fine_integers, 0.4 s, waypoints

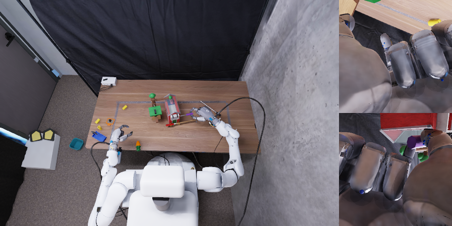R 524 -175 212, 23 77 -60, -86 -13 -50, 12, tips -52 -152 231, -51 -172 231, -28 -145 135, -6 -146 132, 13 -153 122. L 399 300 184, 44 -62 -65, 77 63 -9, 45, tips -74 140 219, -74 195 220, -37 152 123, -16 154 122, 3 162 113. Camera -103 -32 1455, 46 2 -89, 1 -100 -2
52403,-17518,21248,-18503,12547,3384,1206,-5245,-15166,23067,-5093,-17198,23120,-2783,-14507,13527,-635,-14635,13158,1283,-15268,12247,39890,30002,18391,9581,21411,-5466,4461,-7393,14000,21876,-7368,19481,21972,-3660,15170,12324,-1584,15424,12158,326,16175,11344

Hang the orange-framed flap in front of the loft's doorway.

52832,-17880,20640,-18390,12600,3581,0,-5245,-15164,23069,-5091,-17193,23118,-2784,-14510,13524,-635,-14635,13158,1283,-15268,12247,40712,34771,16196,8423,22950,-3666,4661,-7393,14003,21876,-7356,19451,21968,-3660,15170,12324,-1589,15432,12146,325,16175,11344
